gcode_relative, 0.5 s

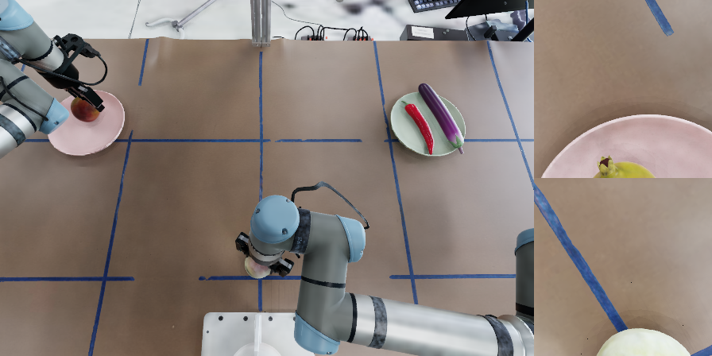R 240 -7 30, -18 11 -98, -52 -85 0, 66. L 707 501 52, 0 -1 -100, -52 -86 0, 87. Camera 182 -15 799, 35 -1 -94, -2 -100 1

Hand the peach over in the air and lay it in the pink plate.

T1 G91 G1 X61.8 Y40.0 Z71.2 A20.7 B-9.1 C1.9 S26.0
T2 G91 G1 X-54.9 Y-64.1 Z69.3 A-12.8 B-17.6 C-14.1 S87.6
